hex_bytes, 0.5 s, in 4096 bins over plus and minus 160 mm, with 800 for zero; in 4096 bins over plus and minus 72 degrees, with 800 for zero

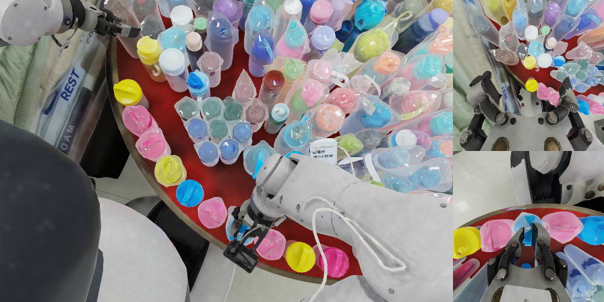R 36 787 -70, -32 83 -46, -83 -1 56, 14. L -238 591 390, 31 82 48, 84 1 -55, 121. Camera 944, 0 99 17, 100 0 0

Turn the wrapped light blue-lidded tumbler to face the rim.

8007F98018237FE7C9F90800800800800800800088
